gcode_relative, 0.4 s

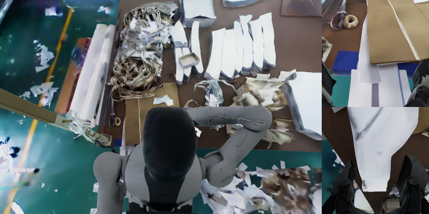R 253 -113 112, 1 5 -100, 98 -19 0, 71. L 99 264 71, 99 0 -17, 0 -100 1, 121. Camera 22 9 1166, 33 2 -94, 3 -100 -1

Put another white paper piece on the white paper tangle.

T1 G91 G1 X2.9 Y-7.0 Z7.3 A-0.5 B0.1 C-3.2 S30.7
